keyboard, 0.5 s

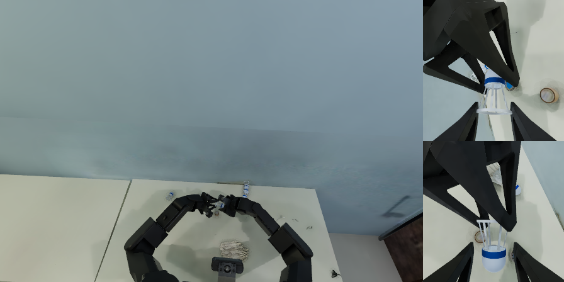R 73 1142 564, -60 71 35, 34 -17 92, 45. L 38 1134 575, 84 48 24, -32 81 -50, 35. Camera 1257, 1 73 68, 100 -1 0

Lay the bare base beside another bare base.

R> d63 f9 w25 k3 e25 j1 L> a90 r2 w11 k10 q17 j3 x11
